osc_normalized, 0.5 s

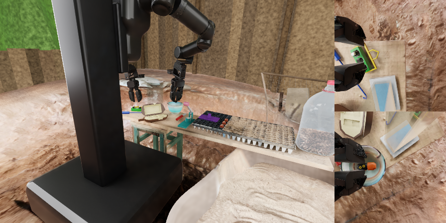R 423 -59 104, 11 18 -98, 87 -50 0, 16. L 348 254 71, 1 -16 -99, -5 -99 16, 41. Camera -701 -649 447, 82 48 -32, 51 -86 0

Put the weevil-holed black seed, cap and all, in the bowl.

[0.006, 0.011, -0.234, 0.006, -0.004, 0.006, 0.35, 0.088, -0.010, 0.001, 0.134, 0.307, 0.467, -0.01]
